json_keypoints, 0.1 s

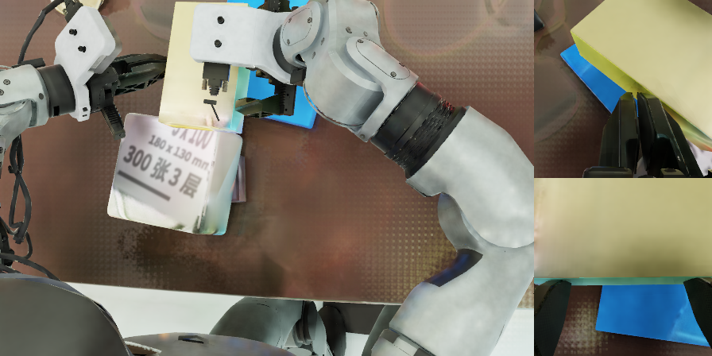R 314 18 135, 5 69 -72, 100 -7 0, 76. L 316 115 137, 38 -63 -68, -83 -56 6, 3. Camera 149 -198 721, 8 30 -95, 7 -95 -30
{"right": {"points": [308.3, -64.6, 221.3, 266.3, 21.7, 134.8, 361.7, 14.9, 134.6]}, "left": {"points": [269.7, 190.2, 218.0, 306.3, 108.2, 137.6, 325.2, 121.1, 136.3]}}

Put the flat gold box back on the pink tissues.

{"right": {"points": [293.6, -52.6, 230.3, 250.8, 35.7, 146.6, 345.1, 31.3, 146.9]}, "left": {"points": [252.9, 194.0, 224.1, 287.0, 108.0, 146.8, 307.0, 120.7, 145.1]}}
